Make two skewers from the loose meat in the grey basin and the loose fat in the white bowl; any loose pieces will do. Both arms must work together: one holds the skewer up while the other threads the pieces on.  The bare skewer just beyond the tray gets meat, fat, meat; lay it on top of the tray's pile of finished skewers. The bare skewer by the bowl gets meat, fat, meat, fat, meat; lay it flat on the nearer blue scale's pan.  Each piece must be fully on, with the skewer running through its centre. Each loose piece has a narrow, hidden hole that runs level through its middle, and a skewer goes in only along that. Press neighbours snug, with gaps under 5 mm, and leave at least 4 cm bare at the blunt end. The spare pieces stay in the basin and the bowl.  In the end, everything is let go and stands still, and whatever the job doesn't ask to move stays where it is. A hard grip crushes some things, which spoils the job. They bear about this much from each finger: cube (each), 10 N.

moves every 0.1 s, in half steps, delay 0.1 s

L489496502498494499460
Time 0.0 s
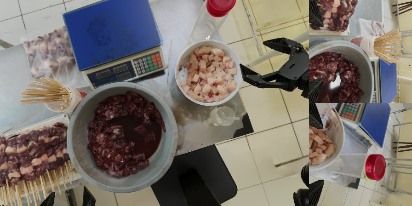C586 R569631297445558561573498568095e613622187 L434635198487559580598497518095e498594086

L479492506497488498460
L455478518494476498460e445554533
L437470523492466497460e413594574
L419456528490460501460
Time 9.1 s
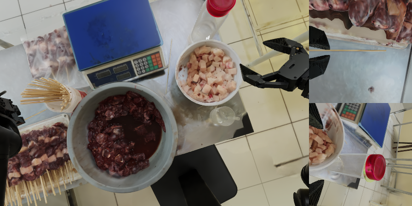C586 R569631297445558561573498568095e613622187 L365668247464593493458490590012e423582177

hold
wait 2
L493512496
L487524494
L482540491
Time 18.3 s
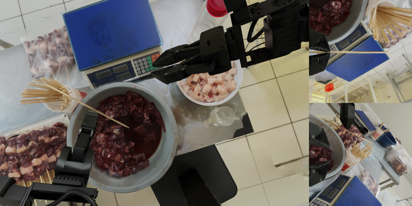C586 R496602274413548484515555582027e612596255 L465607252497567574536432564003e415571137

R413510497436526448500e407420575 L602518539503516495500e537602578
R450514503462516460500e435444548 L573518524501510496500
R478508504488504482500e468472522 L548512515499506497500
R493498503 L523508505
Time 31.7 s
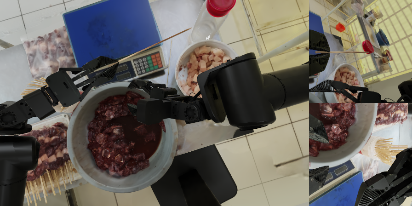C586 R476638262425563520508479597048e603593260 L475613284577535553538542418002e422590163

R447574429473534501500e427608411
R453582426473530501500
R468586440479524496500
R477584448483518493500
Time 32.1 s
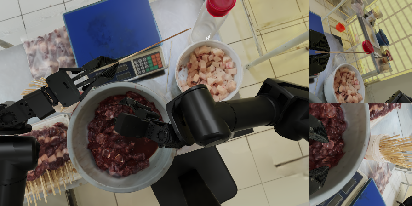C586 R465652251430566528533495594048e589611246 L475613284577535553538542418003e422590163

R485562464489512495500
R493544474493508496500
R496520488
R498508492
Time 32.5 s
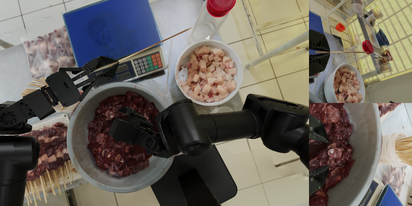C586 R463663245435570529541500591048e584617238 L475613284577535553538542418003e422590163

R501502496
R502504497
R501504496
R499502497
hold
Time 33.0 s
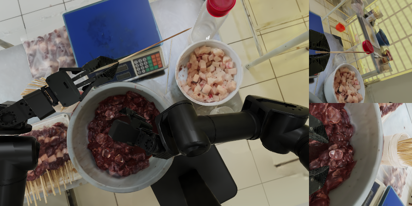C586 R463664245435571529541500591048e584617237 L475613284577535553538542418003e422590163

hold
R494506501500500500495
R489512505500500500495
R480522508500500500495
R470530513
R468532512
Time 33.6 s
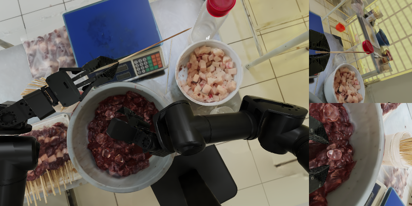C586 R460667246435571529541500591044e582617237 L475613284577535553538542418003e422590163

R470530513
R475522509500500500495
R481516507500500500495e482490512
R487510506500498500494e489488517
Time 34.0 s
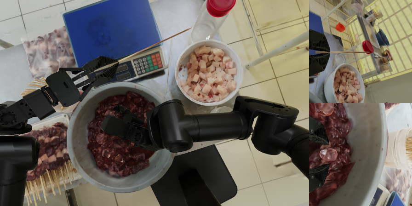C586 R454673248435571529541501591041e577616237 L475613284577535553538542418003e422590163

R493506507503498499494
R497502505500500500494
R498500499500500500494
R500498500500500500494
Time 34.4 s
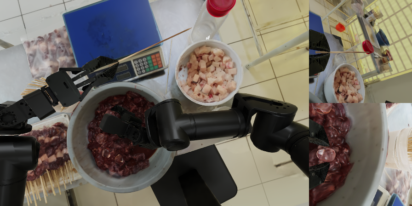C586 R453675249435571529541500591033e575615238 L475613284577535553538542418003e422590163

R500498500500500500494
R500498500500500500495
hold
hold
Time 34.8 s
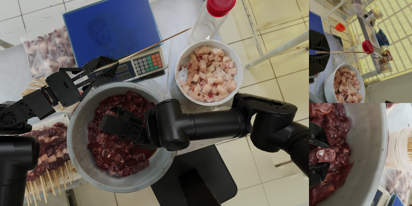C586 R453674249435571529541500591029e575615239 L475613284577535553538542418003e422590163

R499494502
R499490502
R499474504
R500460507501500503500
R502436516503498507500
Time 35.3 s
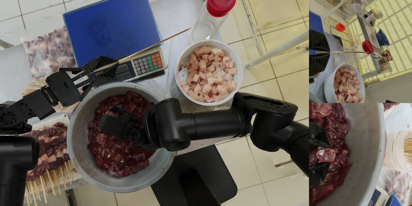C586 R453671248435571528540500592029e576615239 L475613284577535553538542418003e422590163

R507422522504498508500
R509406530505498511500
R513402530505496511500
R536414540508494510500
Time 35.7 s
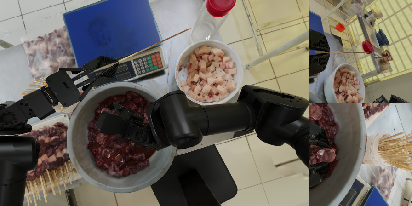C586 R454655251431567528538501593029e580612244 L475613284577535553538542418003e422590163

R553426547511492509500
R582450557513488506500
R601462562513484506500
R617472570517486504500
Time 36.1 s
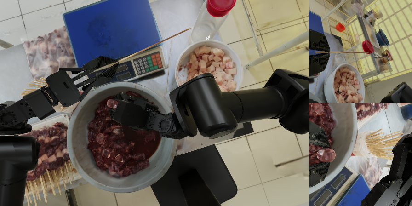C586 R466641259424560525529497596029e595605251 L475613284577535553538542418003e422590163

R619474570517486504500
R622478566515484503500e643428487
R625480568516486501500e636420472
R623482565515486503500
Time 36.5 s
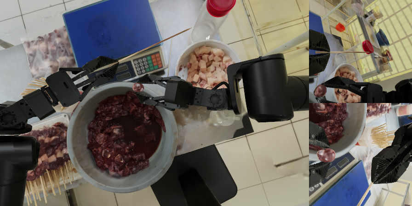C586 R488634271418553520516488598029e623591252 L475613284577535553538542418003e422590163

R624486563514484500500
R627488565514486500500
R626486567514486500500
R618488568516484494500
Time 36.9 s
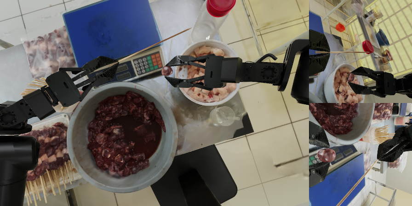C586 R511628282413547514504479598029e643571246 L475613284577535553538542418003e422590163

R606482572518482491500
R579472576519476486500
R561468581522472481500
R534452583525472481500
